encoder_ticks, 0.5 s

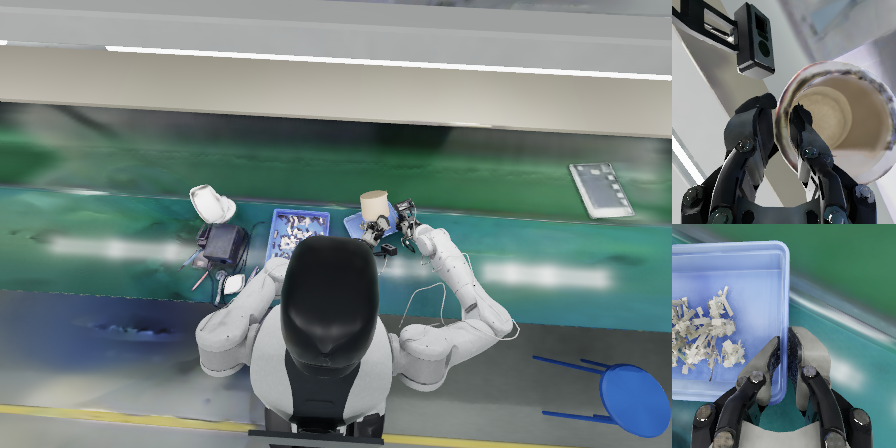R joints -45 -30 34 -89 -24 -4 29, 533 -271 53, 64 38 -67, 48 -88 -5, 6. L joints 33 -102 18 -49 158 7 -67, 485 -187 163, 83 -47 31, 52 45 -73, 11. Camera 16 -23 1234, 37 2 -93, 7 -100 1
1534,1702,2436,1037,1776,2007,2376,6,2425,889,2251,1487,3849,2123,1280,11

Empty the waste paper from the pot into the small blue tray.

1534,1702,2436,1037,1776,2007,2376,0,2390,1012,2196,1183,3746,1989,1300,0
